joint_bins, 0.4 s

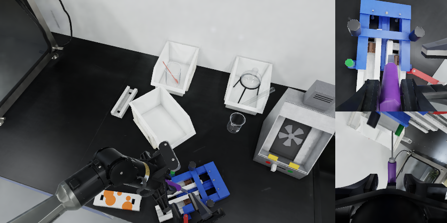R joints 43 97 -25 3 -61 -27, 294 -18 148, 74 66 -9, -62 63 -47, 41. L joints -29 98 -80 -25 55 28, 324 33 174, 20 -50 -84, -75 -63 19, 17. Camera 171 -8 790, 51 16 -84, 30 -95 1

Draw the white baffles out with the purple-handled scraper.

128 141 113 128 128 129 104 128 128 128 128 128 128 0
